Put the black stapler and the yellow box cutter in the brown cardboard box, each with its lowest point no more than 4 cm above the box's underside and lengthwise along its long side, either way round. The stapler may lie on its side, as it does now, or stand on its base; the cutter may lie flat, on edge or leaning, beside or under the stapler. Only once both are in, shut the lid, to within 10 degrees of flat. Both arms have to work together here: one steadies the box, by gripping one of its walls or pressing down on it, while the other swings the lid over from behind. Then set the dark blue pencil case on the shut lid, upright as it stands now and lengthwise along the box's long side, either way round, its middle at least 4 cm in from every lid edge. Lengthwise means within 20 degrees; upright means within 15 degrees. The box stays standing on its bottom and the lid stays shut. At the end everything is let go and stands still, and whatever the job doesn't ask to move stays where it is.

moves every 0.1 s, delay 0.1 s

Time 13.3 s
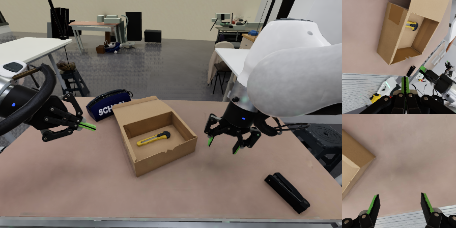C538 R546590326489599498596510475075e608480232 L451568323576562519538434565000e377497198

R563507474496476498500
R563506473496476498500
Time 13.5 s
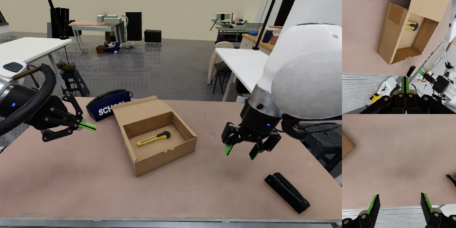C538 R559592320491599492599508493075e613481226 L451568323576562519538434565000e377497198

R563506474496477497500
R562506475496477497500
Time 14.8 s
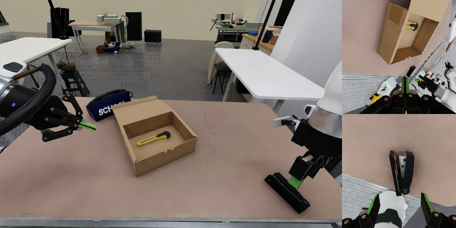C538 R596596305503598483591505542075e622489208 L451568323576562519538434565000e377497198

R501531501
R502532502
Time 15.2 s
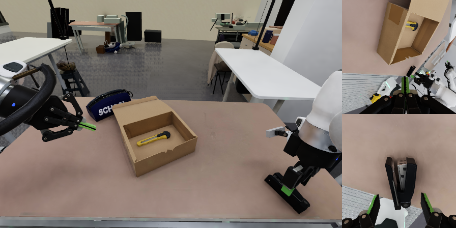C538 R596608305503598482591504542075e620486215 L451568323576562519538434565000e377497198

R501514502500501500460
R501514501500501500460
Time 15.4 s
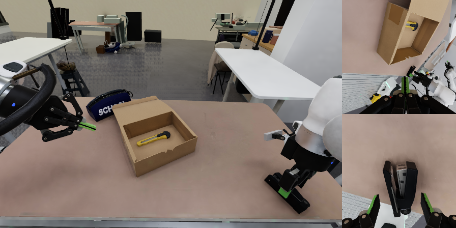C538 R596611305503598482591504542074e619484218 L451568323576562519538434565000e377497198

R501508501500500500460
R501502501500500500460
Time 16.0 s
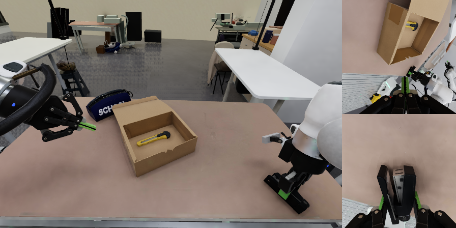C538 R597614305503598482591504542048e618483220 L451568323576562519538434565000e377497198

R499469501
R480456508500491500490
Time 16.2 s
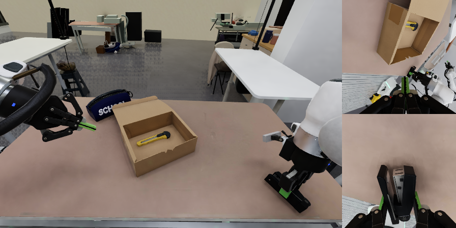C538 R597610306503598482591504542048e619484218 L451568323576562519538434565000e377497198

R462456513499483500490
R443470521498478500490
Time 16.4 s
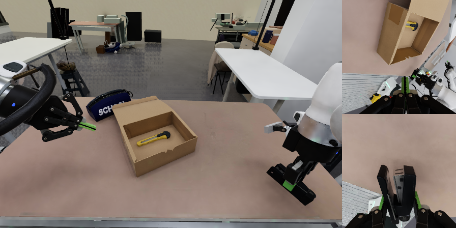C538 R592600307505599484586504550048e621486215 L451568323576562519538434565000e377497198

R441482525498475500490
R438490526498473500490
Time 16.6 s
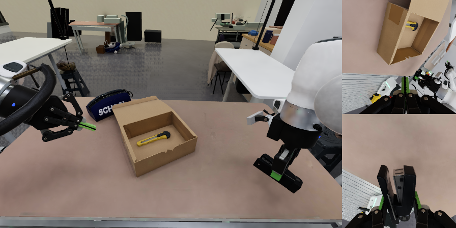C538 R580594312508598484576504565048e620483222 L451568323576562519538434565000e377497198

R437487526499473501490
R438485526499474501490
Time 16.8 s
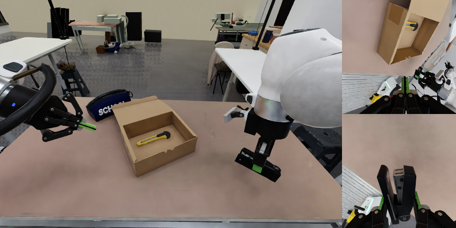C538 R563592319512598486556505583048e614480235 L451568323576562519538434565000e377497198

R440486525498474500490
R438487525498474499490
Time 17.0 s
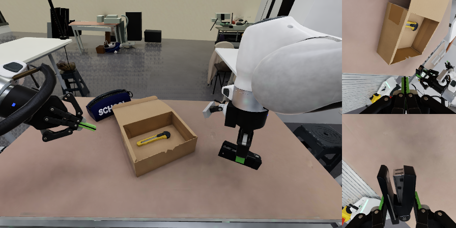C538 R554589322513598487543506590048e610479241 L451568323576562519538434565000e377497198

R439486526499474500490
R440486526499473500490
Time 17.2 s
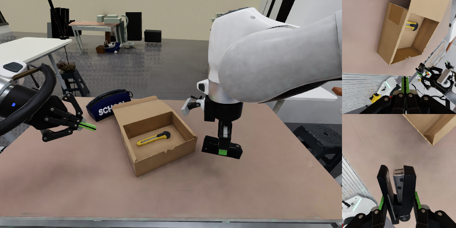C538 R540587327516598490523507597048e603479250 L451568323576562519538434565000e377497198

R440486526498473500490
R438488526498474499490
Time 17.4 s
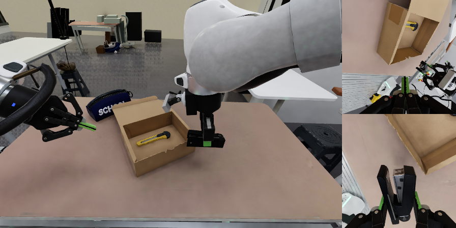C538 R528584333517598493502507600048e595480257 L451568323576562519538434565000e377497198

R437489527499473499490
R439496525499473500490
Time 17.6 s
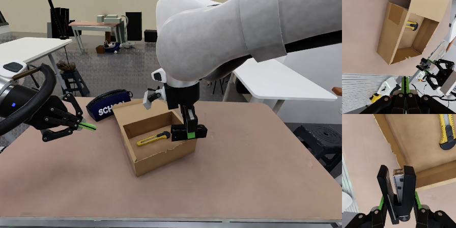C538 R514582338519598495482508598048e587483264 L451568323576562519538434565000e377497198

R440501524499475500490
R461513518499484500490
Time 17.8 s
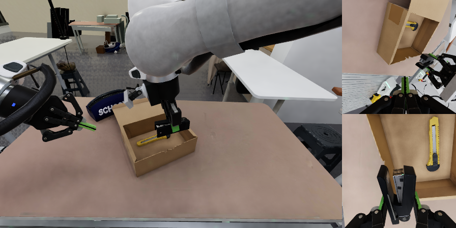C538 R501581343519598499462508592048e579488270 L451568323576562519538434565000e377497198

R478520510500492499490
R495513503500496500490
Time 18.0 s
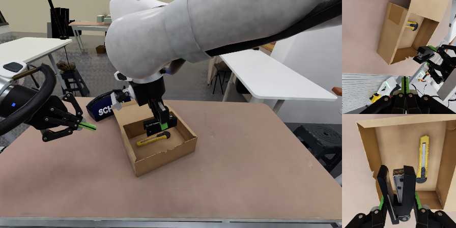C538 R494585346520598500454509588048e574492275 L451568323576562519538434565000e377497198

R497502500
R499497498
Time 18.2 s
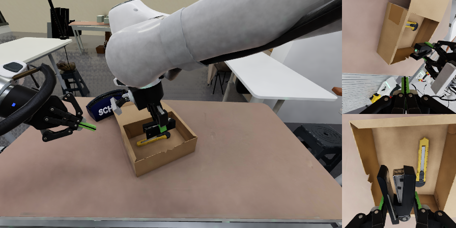C538 R493587347520598501452509587048e573493276 L451568323576562519538434565000e377497198

R500500498
R499502499
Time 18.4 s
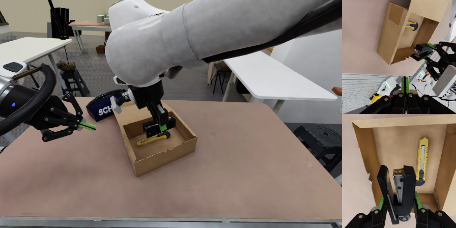C538 R493586347520598501452509587048e573492276 L451568323576562519538434565000e377497198

R498501499
hold
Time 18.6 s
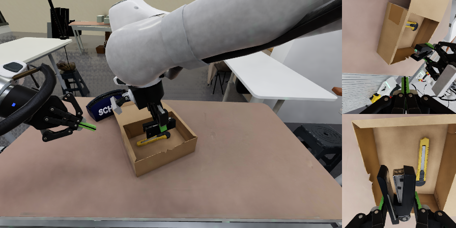C538 R493586347520598501452509587048e573492276 L451568323576562519538434565000e377497198

hold
hold
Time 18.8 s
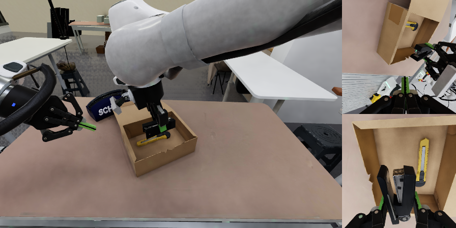C538 R493586347520598501451509587048e573493276 L451568323576562519538434565000e377497198

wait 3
R501514500
R501528499
R502544498
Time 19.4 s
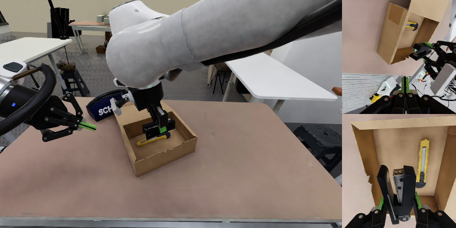C538 R493590346520598500451509587048e572493276 L451568323576562519538434565000e377497198

R502547497
R503538498
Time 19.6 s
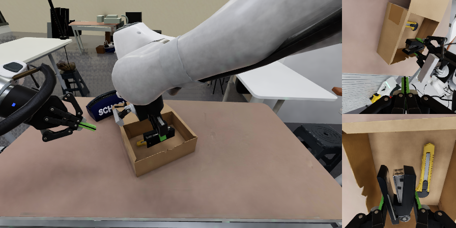C538 R493600346519598500451510587048e571495278 L451568323576562519538434565000e377497198

R502529499
R502518500
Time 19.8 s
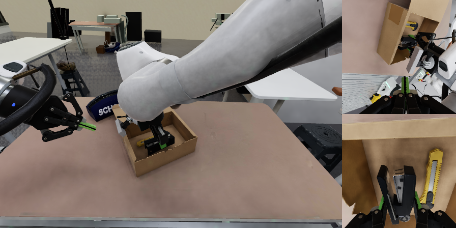C538 R494608345519598500451510587048e570496279 L451568323576562519538434565000e377497198

R502516499
R501508500501500499516
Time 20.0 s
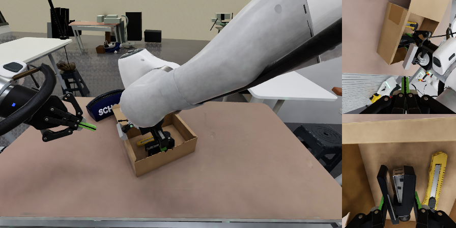C538 R494611345519598500451510587048e569497280 L451568323576562519538434565000e377497198

R501501501501500499516
R500497501500500500516
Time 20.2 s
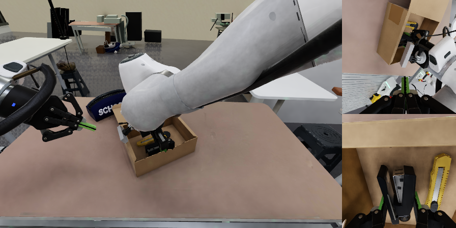C538 R494613345520598500451509587050e569497281 L451568323576562519538434565000e377497198

R501499499500500500510
R502500499
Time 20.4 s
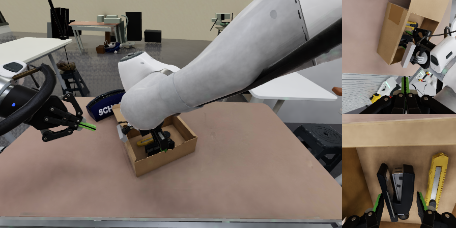C538 R494612345519598500451509587063e569497281 L451568323576562519538434565000e377497198

hold
hold
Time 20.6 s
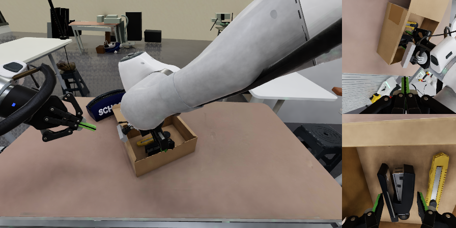C538 R494612345519598500451509587063e569497280 L451568323576562519538434565000e377497198

hold
hold
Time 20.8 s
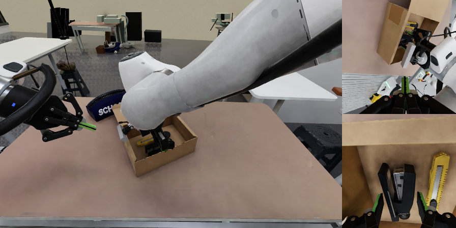C538 R494612345519598500451509587063e569497280 L451568323576562519538434565000e377497198

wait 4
R497486500
R494471500
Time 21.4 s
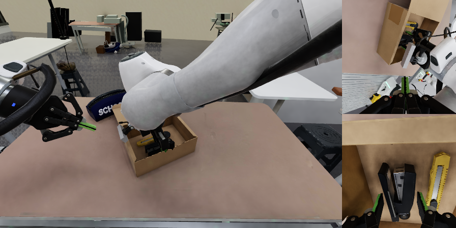C538 R494612345519598501451509587063e569497280 L451568323576562519538434565000e377497198

R491450505499501502500
R490442510497502505500
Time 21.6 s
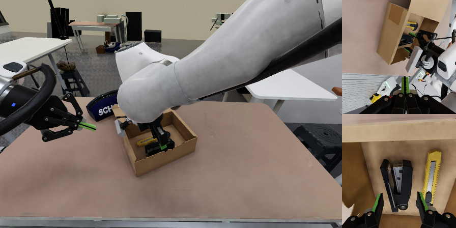C538 R492604346519598501451508587063e570495279 L451568323576562519538434565000e377497198

R498460536494504517460
R504482556491507527460
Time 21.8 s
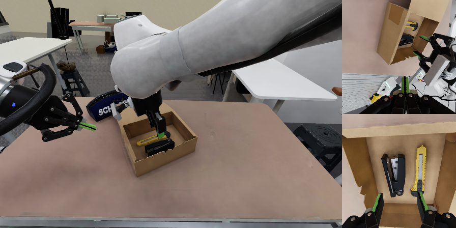C538 R490592349512599499453507588062e573494278 L451568323576562519538434565000e377497198

R512500569489508531460 Le508499498
R507499563489507531460 Le509498498
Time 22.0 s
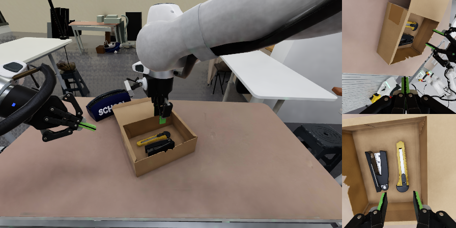C538 R493589364490599492457503590046e577494283 L451568323576562519538434565000e377497198

R500496560490507531460
R504497563491507532469
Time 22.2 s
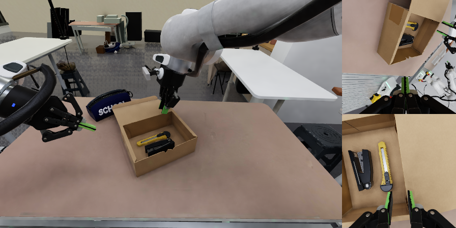C538 R494589377467593486462501593026e581497290 L451568323576562519538434565000e379497198

R506504564490507532479
R504509563490507531488
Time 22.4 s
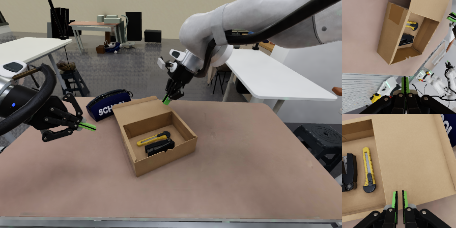C538 R496589391446582483468499595007e585504299 L451568323576562519538434565000e379497198

R502524554492505526500
R501535546494505522500
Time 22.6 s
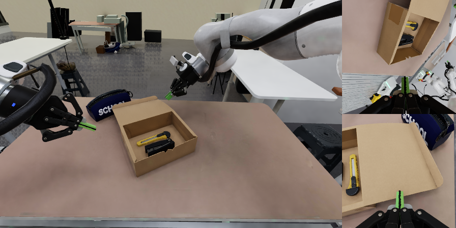C538 R498593404429568481474500596000e589514310 L451568323576562519538434565000e379497198

R498535524496503513500 Le509499498
R498526509499501505500 Le510498498
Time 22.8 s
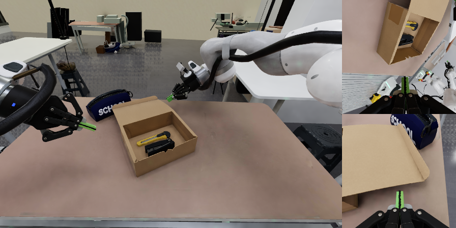C538 R499602412420557480477501597000e591525317 L451568323576562519538434565000e379496198

R497507499 L512508499
R498499501 L524514499
